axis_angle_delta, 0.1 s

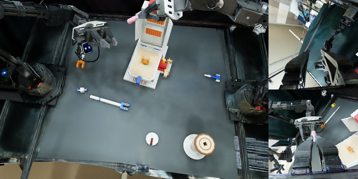R 125 32 354, 15 88 -46, 60 -45 -66, 4. L 64 128 278, -62 -78 4, 67 -56 -49, 26. Camera -305 21 802, 38 2 -93, 9 -100 1

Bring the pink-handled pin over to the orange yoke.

right gripper: 0.0
left position: 4.0 -0.2 1.9; rotation: -0.22 0.80 0.56 12.5; gripper: 2.6
